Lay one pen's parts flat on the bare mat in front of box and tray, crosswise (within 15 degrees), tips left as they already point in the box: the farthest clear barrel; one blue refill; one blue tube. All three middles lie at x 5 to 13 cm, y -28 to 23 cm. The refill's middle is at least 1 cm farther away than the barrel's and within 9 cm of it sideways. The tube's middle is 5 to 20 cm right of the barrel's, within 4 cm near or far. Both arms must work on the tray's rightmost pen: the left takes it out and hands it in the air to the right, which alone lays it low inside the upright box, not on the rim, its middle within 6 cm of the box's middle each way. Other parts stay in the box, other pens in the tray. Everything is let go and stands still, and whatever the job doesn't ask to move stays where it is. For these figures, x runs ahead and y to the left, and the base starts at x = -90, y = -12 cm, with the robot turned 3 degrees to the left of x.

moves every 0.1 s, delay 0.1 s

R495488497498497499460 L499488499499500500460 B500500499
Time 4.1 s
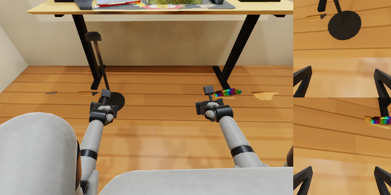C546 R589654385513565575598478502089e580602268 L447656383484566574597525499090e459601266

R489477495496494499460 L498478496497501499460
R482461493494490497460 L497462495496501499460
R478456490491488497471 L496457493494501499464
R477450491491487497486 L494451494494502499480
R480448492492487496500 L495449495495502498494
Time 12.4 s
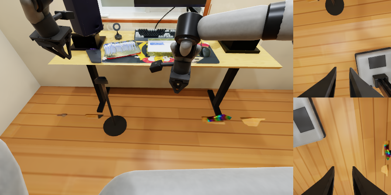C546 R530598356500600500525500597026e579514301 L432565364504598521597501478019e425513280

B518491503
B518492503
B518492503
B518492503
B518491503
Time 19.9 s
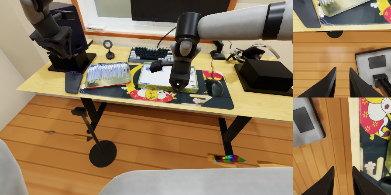C545 R527599357500600500524500597026e577515303 L428566364504598521598501479019e422514280

B518491503
B518491503
B518491503
B518491503
B518491503
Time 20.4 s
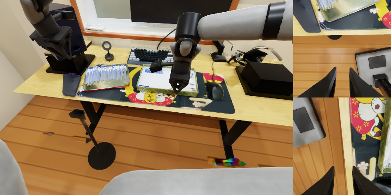C546 R535600353500600500525500597026e584515298 L436566361504598521598501478019e429514277

B517491503
B517491503
B517491504
B518491503
B518492503
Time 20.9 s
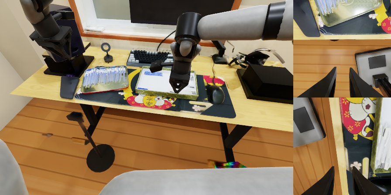C545 R529600357500600500526500597026e578515302 L430566366504598521597501477019e423514282

B518492503
B518491503
B518491503
B518491503
B518491503
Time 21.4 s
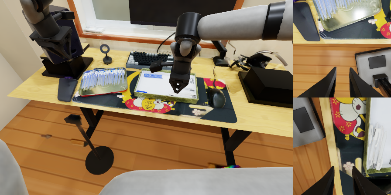C546 R524597361500600500524500597026e575512307 L426563368504598521598501479019e420511283

B518491503
B518491503
B518491503
B517491503
B517491503
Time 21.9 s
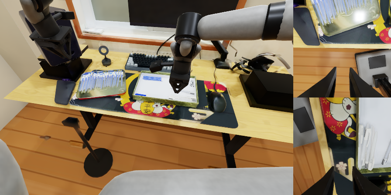C546 R529600355500600500525500597026e579516300 L431567363504598521598501478019e424515278

B517491503
B518492503
B518492503
B518492503
B518491503
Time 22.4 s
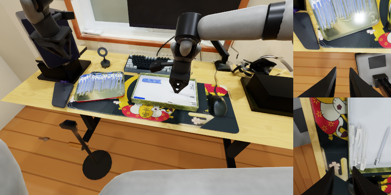C546 R530600357500600500525500597026e580516302 L432567364504598521598501478019e425514280

B518491503
B518491503
B518491503
B518491503
B517491503
